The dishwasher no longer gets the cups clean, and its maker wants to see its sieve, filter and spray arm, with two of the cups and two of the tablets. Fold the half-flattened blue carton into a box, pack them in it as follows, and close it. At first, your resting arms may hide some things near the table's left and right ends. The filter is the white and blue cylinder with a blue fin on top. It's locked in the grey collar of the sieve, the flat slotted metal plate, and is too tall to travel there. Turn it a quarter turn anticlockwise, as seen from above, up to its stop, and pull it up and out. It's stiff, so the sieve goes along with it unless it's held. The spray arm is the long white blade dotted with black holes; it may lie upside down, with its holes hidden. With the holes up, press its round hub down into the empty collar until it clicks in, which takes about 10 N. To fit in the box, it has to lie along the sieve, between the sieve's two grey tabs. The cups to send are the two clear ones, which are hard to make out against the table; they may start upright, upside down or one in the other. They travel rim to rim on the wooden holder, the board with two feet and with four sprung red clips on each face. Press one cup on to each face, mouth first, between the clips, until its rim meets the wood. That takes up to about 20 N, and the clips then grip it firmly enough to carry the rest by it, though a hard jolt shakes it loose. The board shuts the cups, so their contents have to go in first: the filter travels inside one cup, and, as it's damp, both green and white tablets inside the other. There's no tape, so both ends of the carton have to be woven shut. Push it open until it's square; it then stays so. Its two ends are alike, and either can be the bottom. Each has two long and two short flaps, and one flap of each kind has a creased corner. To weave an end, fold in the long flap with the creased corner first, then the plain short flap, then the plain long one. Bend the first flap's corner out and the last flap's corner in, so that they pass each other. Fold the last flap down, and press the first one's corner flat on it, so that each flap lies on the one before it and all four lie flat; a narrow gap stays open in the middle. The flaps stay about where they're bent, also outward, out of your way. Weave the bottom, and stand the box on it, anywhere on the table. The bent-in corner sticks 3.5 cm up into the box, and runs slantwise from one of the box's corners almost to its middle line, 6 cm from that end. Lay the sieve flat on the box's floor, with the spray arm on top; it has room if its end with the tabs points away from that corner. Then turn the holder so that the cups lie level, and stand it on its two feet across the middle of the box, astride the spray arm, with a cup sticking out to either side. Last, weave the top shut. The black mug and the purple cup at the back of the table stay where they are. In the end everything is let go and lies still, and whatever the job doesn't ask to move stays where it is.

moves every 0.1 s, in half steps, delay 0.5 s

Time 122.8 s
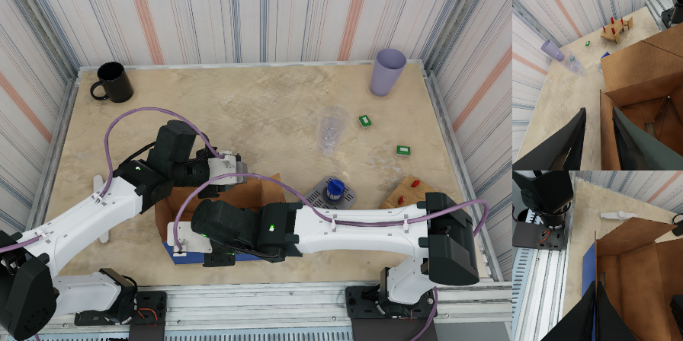C561 R465694316436574523497468595004 L492690354577558528505538408034

L500518496481496514500
L500514496485496512500
L495514494489498509500
L495512492491498507500
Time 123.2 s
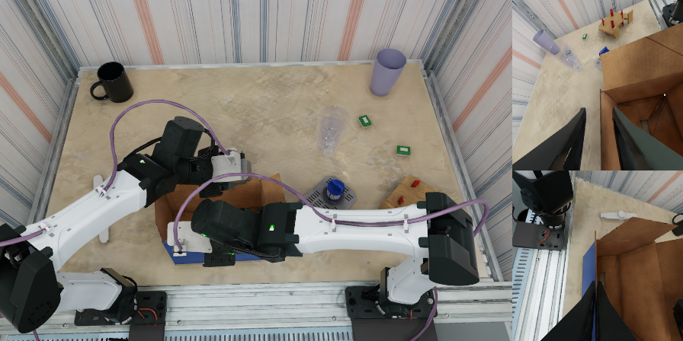C561 R465694316436574523497469595004 L492691354573563527506533406034

L495512492491500507500
L495512492491500507500
L495512492493500507500
L495510492494500505500
